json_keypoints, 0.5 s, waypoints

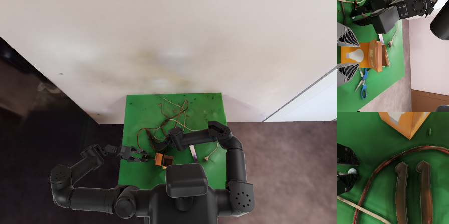R 359 41 14, -1 1 -100, 86 51 -1, 15. L 236 207 182, -11 -91 -41, -99 12 0, 30. Camera 49 49 1361, 39 2 -92, 1 -100 -1
{"right": {"points": [360.5, 39.5, 134.4, 343.9, 31.7, 14.5, 374.2, 49.7, 14.3]}, "left": {"points": [249.1, 315.2, 231.5, 210.9, 209.6, 182.3, 260.5, 203.5, 182.4]}}

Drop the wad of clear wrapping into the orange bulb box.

{"right": {"points": [360.8, 39.6, 143.6, 345.6, 33.6, 23.7, 371.7, 49.1, 23.5]}, "left": {"points": [248.8, 314.8, 230.8, 210.8, 209.1, 181.9, 260.2, 202.9, 182.2]}}
